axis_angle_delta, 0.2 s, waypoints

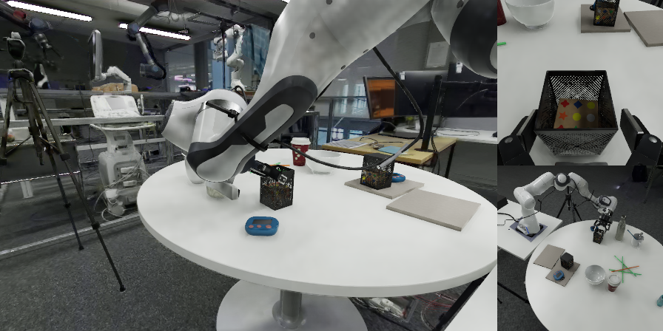R 590 215 88, 2 -85 -52, -100 -3 1, 87. Camera 71 625 300, 82 -51 -26, -53 -85 1

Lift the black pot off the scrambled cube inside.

position: 0.4 0.1 -0.7; rotation: 0.58 -0.59 0.56 0.9; gripper: 8.8
